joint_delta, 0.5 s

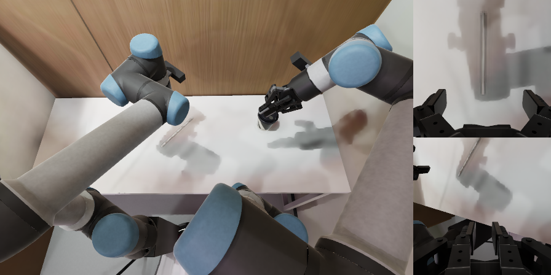R joints -217 -108 107 -61 -63 -44, 346 -203 336, -6 61 -79, -1 -79 -61, 20. L joints -212 -95 114 -110 -90 10, 440 137 213, 1 0 -100, -67 -74 -1, 85. Camera -14 -31 869, 45 2 -89, 0 -100 -2

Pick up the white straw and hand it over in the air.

R501517489529510449501 L496525488494498491500
